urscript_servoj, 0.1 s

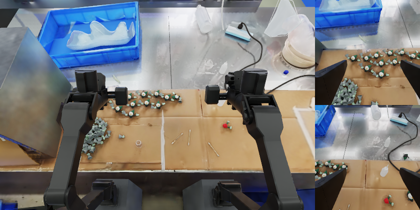R joints 1 69 73 -43 0 0, 353 -223 284, 78 2 -62, 2 -100 0, 86. L joints -1 71 73 -45 -1 -1, 353 228 261, 73 0 -69, 0 -100 0, 86. Camera -21 24 833, 48 1 -87, 1 -100 -1
servoj([0.0190, 1.2091, 1.2819, -0.7487, -0.0040, -0.0050]) # right
rq_move(0) # right
servoj([-0.0129, 1.2404, 1.2736, -0.7857, -0.0112, -0.0110]) # left
rq_move(0) # left

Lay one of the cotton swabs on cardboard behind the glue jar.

servoj([0.0233, 1.2170, 1.2805, -0.7590, 0.0134, 0.0260]) # right
rq_move(36) # right
servoj([-0.0322, 1.2432, 1.2685, -0.7934, -0.0175, -0.0116]) # left
rq_move(37) # left
